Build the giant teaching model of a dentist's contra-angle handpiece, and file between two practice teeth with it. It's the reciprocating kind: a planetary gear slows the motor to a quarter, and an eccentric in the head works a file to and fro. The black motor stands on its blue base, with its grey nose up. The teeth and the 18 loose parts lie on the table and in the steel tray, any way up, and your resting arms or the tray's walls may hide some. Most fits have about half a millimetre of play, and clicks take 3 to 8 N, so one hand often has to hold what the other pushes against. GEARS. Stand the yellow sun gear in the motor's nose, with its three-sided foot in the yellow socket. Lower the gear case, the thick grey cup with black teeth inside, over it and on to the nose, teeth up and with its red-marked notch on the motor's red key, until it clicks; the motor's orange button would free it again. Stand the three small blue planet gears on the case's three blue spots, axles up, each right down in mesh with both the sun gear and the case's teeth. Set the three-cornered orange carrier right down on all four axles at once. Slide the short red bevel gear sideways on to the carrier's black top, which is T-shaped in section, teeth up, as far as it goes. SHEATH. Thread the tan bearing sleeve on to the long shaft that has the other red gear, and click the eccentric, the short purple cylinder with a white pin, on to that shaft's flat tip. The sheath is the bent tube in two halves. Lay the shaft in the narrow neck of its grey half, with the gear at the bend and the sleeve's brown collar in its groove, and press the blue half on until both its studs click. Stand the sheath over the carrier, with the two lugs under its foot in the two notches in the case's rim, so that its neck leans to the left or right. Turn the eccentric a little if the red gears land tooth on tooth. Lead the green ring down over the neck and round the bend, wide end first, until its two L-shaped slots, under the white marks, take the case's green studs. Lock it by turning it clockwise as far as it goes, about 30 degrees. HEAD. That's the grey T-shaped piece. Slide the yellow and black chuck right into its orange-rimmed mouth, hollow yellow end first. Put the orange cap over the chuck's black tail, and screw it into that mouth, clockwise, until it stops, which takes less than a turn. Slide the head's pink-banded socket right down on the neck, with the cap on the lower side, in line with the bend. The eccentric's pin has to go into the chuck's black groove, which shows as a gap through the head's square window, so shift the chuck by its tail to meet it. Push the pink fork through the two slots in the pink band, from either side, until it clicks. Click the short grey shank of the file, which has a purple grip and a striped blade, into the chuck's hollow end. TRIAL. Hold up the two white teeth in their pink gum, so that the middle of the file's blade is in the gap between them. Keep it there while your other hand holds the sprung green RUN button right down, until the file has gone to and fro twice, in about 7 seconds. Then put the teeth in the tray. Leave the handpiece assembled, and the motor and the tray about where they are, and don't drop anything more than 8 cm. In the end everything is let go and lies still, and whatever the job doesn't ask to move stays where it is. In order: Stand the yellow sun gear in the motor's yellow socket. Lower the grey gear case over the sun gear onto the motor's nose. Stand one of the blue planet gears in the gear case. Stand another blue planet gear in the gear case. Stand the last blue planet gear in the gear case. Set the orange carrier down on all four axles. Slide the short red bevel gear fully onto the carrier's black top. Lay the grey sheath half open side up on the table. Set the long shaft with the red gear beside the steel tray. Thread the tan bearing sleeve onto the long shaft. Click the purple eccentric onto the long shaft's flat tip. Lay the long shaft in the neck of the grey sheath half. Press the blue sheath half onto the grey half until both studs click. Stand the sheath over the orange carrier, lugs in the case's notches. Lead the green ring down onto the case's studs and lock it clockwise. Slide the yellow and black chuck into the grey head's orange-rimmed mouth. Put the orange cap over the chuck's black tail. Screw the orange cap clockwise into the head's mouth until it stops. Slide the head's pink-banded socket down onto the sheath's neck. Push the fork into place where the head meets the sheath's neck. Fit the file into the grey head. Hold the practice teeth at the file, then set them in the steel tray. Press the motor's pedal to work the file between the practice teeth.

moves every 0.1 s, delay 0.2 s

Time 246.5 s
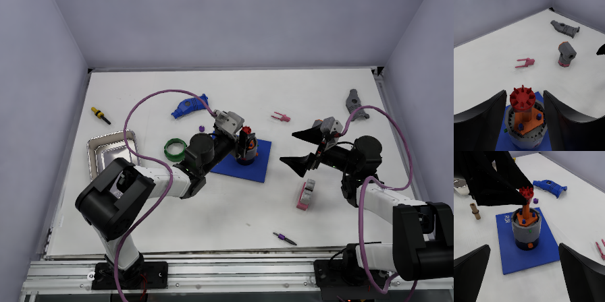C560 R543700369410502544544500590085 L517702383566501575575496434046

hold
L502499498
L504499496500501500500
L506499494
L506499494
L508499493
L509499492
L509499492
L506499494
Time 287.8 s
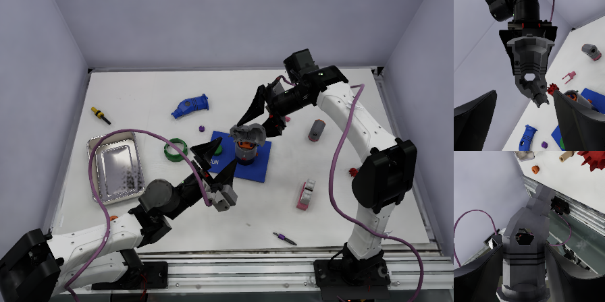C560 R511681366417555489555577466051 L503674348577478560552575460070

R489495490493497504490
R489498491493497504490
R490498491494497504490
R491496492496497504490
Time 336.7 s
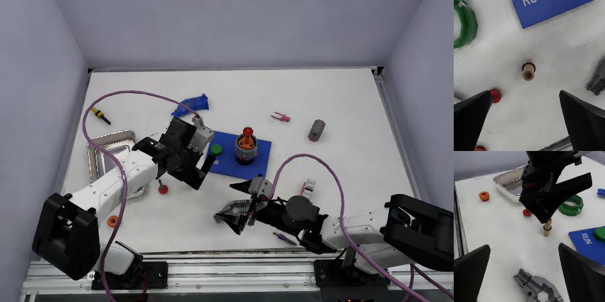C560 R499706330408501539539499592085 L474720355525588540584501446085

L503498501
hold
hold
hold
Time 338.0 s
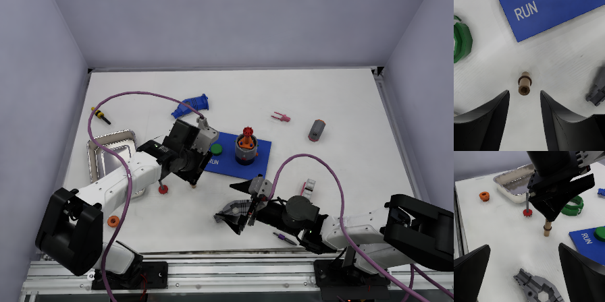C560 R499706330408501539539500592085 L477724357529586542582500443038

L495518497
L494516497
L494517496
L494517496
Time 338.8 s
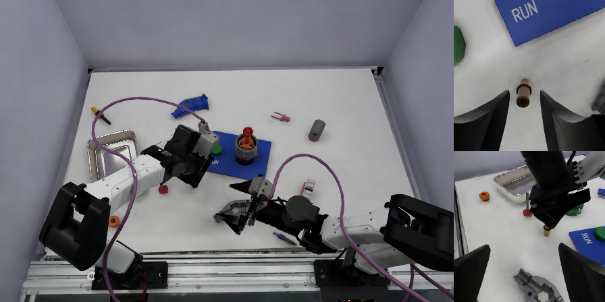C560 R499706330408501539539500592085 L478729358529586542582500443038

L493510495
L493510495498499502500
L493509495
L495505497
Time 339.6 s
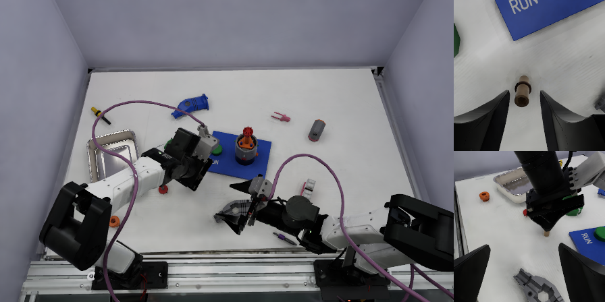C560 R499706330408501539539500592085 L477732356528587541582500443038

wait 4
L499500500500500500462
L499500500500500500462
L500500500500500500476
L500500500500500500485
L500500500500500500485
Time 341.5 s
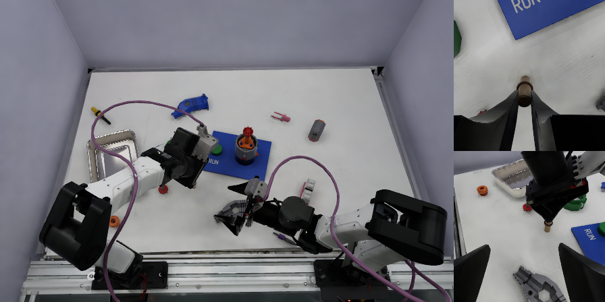C560 R497714331408506539539500592085 L476732356528587540582500443015

R470495515504501509500 L498451503
R480494511503500507500 L490450500
R489486506503500506500 L481455494
R492481505503500507500 L476456491
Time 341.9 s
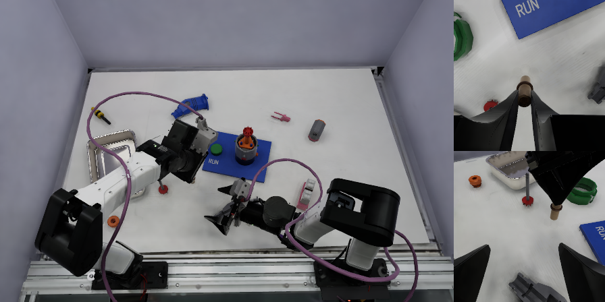C560 R490722334408508539539500592085 L476722357528586542582500443015

R493485504503500505500 L473456490499499500490
R494487504502500504500 L470458488499499499490
R494488503502500504500 L468463487498498499490
R495490503502500503500 L467469486498498499490
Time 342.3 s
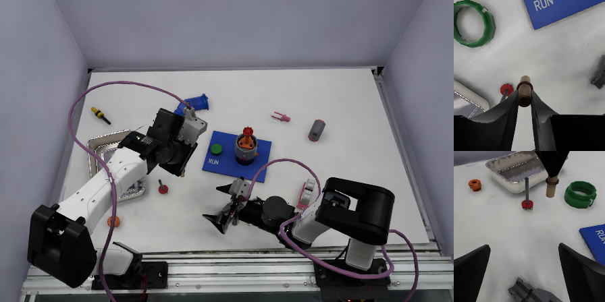C560 R489720334408505539539500592085 L468711357526586543584502446015

R497494502 L470475487498498499490
R499498501 L476480487
L484490489
L491496492500502498490
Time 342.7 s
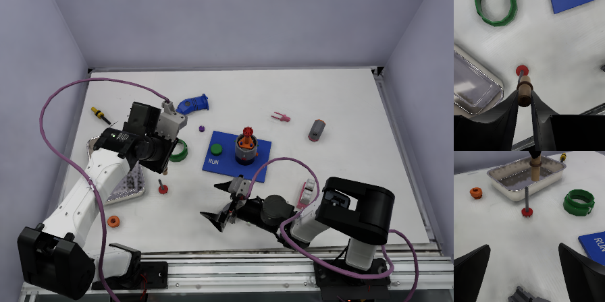C560 R488717335408501539539500592085 L457704355523587544587502451015

L495501494501502498490
L498503494
L500505496500502498490
L503504499501502497490
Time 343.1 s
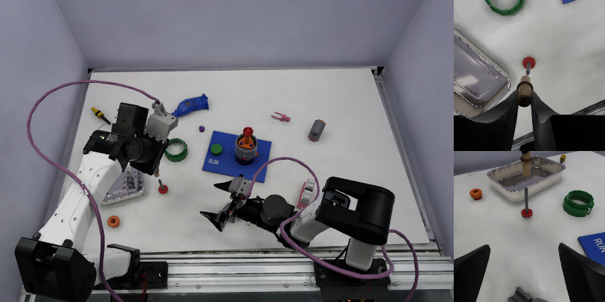C560 R488717335408501539539500592085 L452704353522588543588502452015

L504505500502502497490
L504506500502502497490
L504504501502502497490
L504502502502501497490
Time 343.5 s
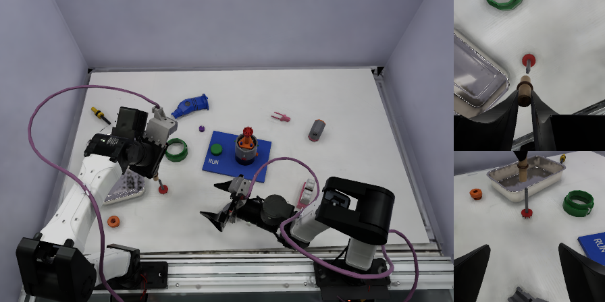C560 R488717335408501539539500592085 L452707352522588542587501452015

L504499502502501497490
L505498501502501497490
L504497501502501497490
L504497500501501498490
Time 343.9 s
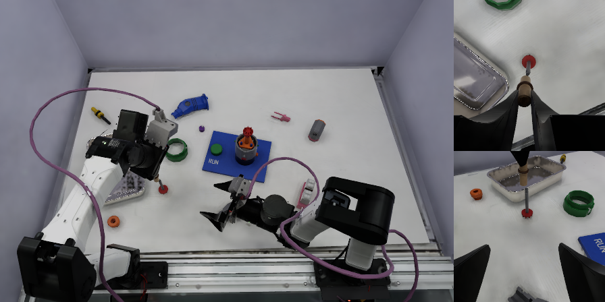C560 R488717335408501539539500592085 L452709352522588542587501451015

L504496500501501498490
L504496499
L504496500
L503496500
L502497500
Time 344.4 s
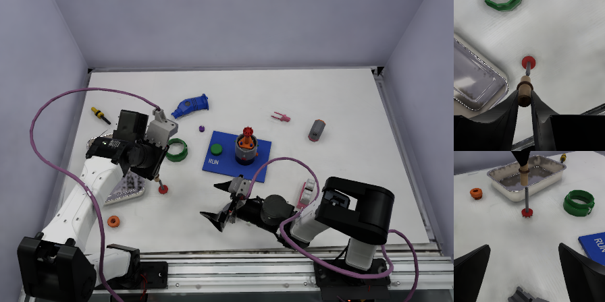C560 R488717335408501539539500592085 L452709352523588542587501451015

L501498500
hold
hold
hold
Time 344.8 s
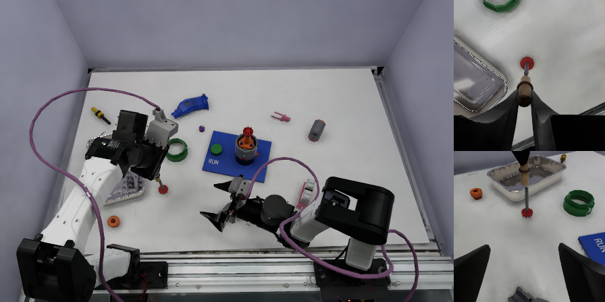C560 R488717335408501539539500592085 L452709352524587543587500451015

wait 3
L501501501
L502502501
L502504502501499499490
L502505503
L502506502
L502507500
L501507498
L501506498
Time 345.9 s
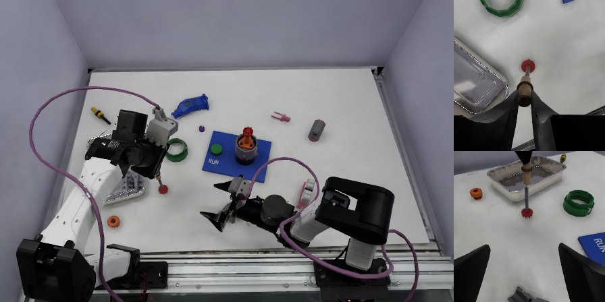C560 R488717335408501539539500592085 L453708353524586545587501451015

L501506497
L501506497
L501506497
L501503499
hold
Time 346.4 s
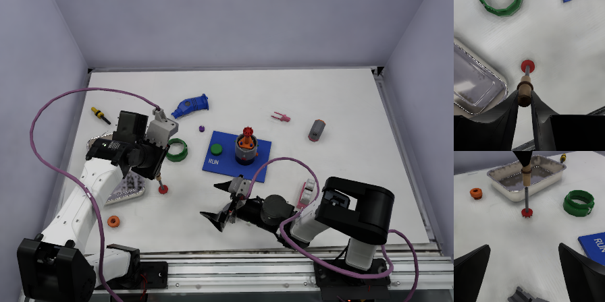C560 R488718335408501539539500592085 L453710353524586544587501451015

hold
hold
hold
hold
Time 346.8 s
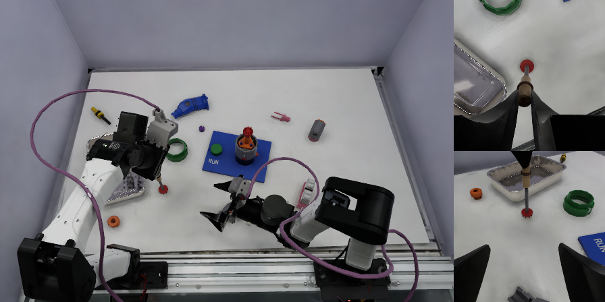C560 R488718335408501539539500592085 L453710353524587544588500452015

L501501500499499501490
L500502500499498501490
L499504500
L497506501
L497507501
L497508501
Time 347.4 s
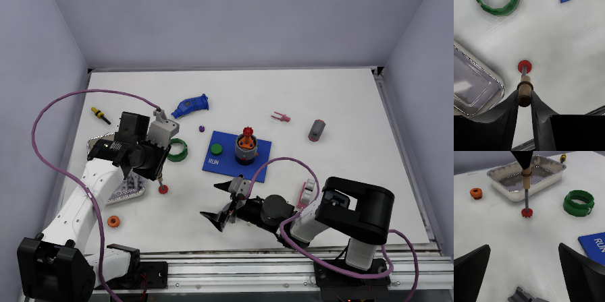C560 R488718335408501539539500592085 L454710352525586544588499452015

L497506501
L496506500
L496506498499499502490
L495506497498499502490
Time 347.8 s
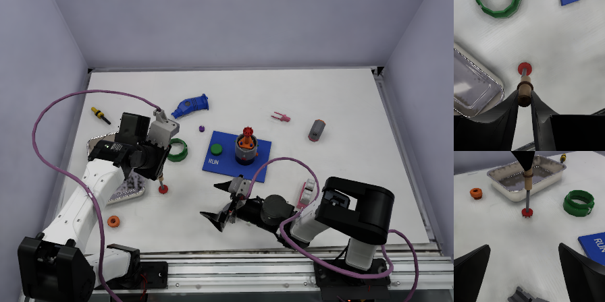C560 R488718335408501539539500592085 L454711353525586545588499452015

L495506496498499503490
L495507496497499503490
L495507496497499503490
L496506495497499502490
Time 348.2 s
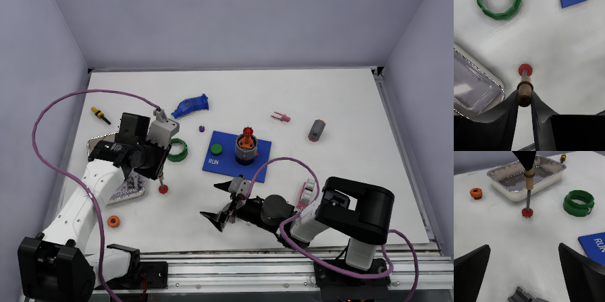C560 R488718335408501539539500592085 L454711354525585546588500452015

L497506495497499502490
L498506495497500501490
L498506495497500501490
L499506495497500500490
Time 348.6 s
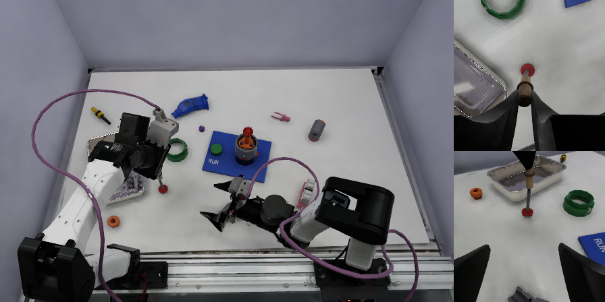C560 R488718335408501539539500592085 L453711354523585547588502453015

L500506494496500500490
L500504494496500500490
L499501494496500500490
L500499494496500500490
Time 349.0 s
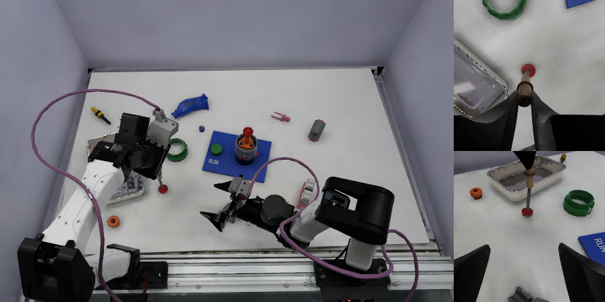C560 R488718335408501539539500592085 L453711354523585547589502454015

L500497494496500500490
L500496495497500500490
L500496496497500500490
L500496497
L500496497
L501496498
L501496498
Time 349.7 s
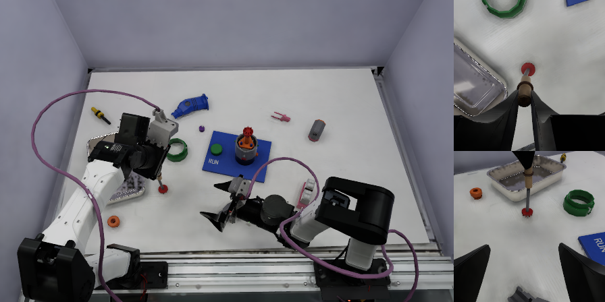C560 R488718335408501539539500592085 L453711354523586547589502454015

L501496499
L501496501
L501496501
L502496503
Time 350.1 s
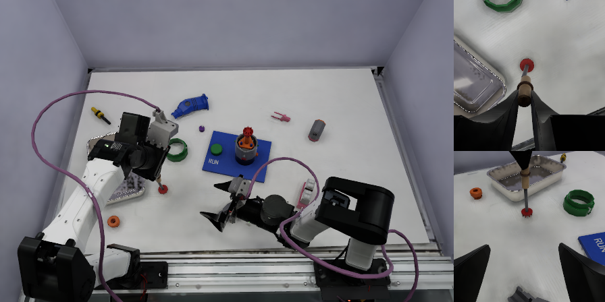C560 R488718335408501539539500592085 L453711352522587543589501454015

L502496504
L502496504
L502496504
L502496504
L502496504
L502497504
L502497504
L501497504
L501497504
L501497504
L501497504
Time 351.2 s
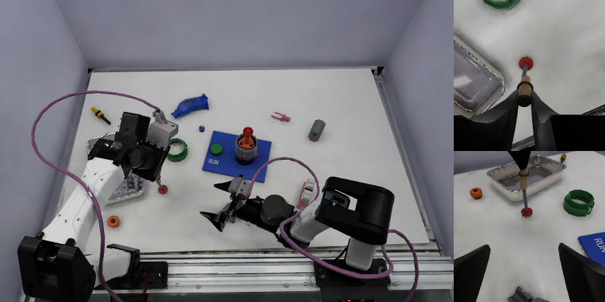C560 R488718335408501539539500592085 L453711351522588542589500454015

L501497504
L500497503
L500498502
hold
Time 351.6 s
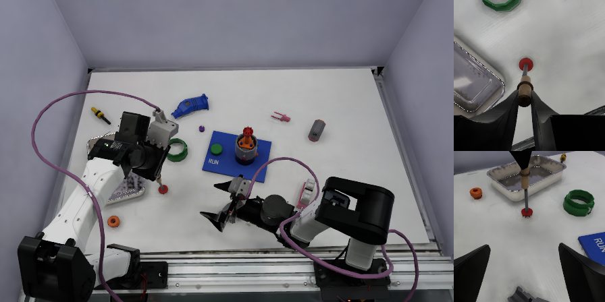C560 R488718335408501539539500592085 L453710352522587543589500454015

hold
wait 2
L499500499500505500490
L499501499500509500490
L499501499500513501490
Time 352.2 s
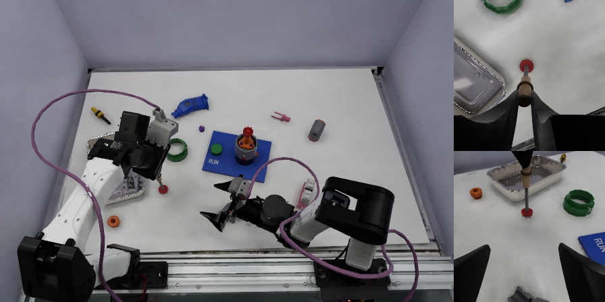C560 R488718335408501539539500592085 L453710353523587544589500453015

L498501499500515501490
L498502499499514501490
L498504497498514501490
L499505495497512502490
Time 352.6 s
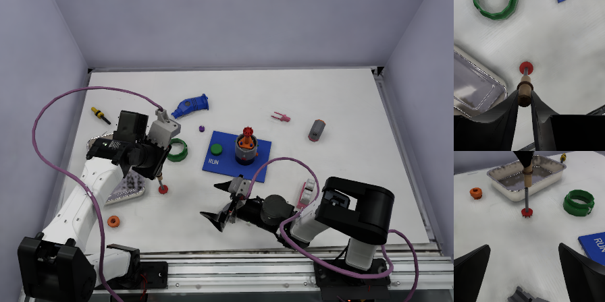C560 R488718335408501539539500592085 L454709353528586543583501445015

L498506494497511502490
L498507494497508501490
L497509494497505501490
L497510494496503501490
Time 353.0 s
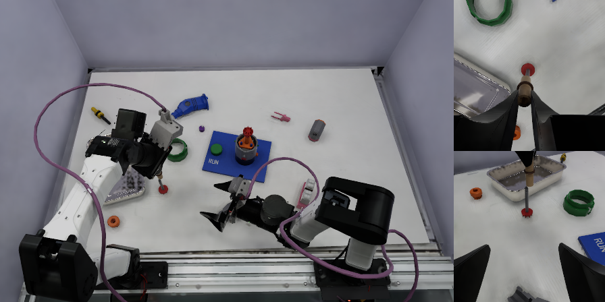C560 R488718335408501539539500592085 L454709354532586541577501437015

L497512494496502501490
L497512494496501501490
L497512494496501501490
L497512494496501501490
